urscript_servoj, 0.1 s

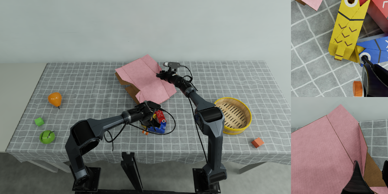R joints 16 123 -94 44 8 -26, 575 -95 147, 80 34 -50, 19 -93 -32, 31. L joints -54 105 -80 8 58 -33, 255 -7 82, 17 -7 -98, -44 -90 -1, 5. Camera -154 -21 939, 57 3 -82, 2 -100 -2
servoj([0.2792, 2.1412, -1.6340, 0.7654, 0.1470, -0.4537]) # right
rq_move(176) # right
servoj([-0.9496, 1.8333, -1.3913, 0.1446, 1.0166, -0.5733]) # left
rq_move(242) # left

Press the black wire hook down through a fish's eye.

rq_move(175) # right
servoj([-0.9528, 1.8421, -1.3729, 0.1570, 0.9943, -0.5872]) # left
rq_move(255) # left
